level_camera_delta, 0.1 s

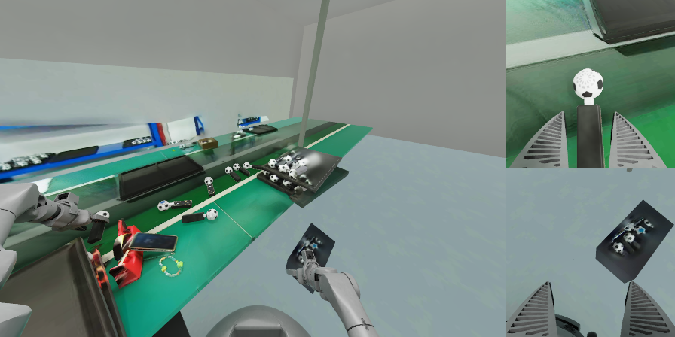R 246 853 380, -1 87 48, 100 1 0, 119. L -764 579 458, -25 85 47, 88 0 47, 75. Base. Camera 621, 0 50 87, 100 0 0

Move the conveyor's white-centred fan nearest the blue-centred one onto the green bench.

R500500500 L501510500500499501501 B500500500
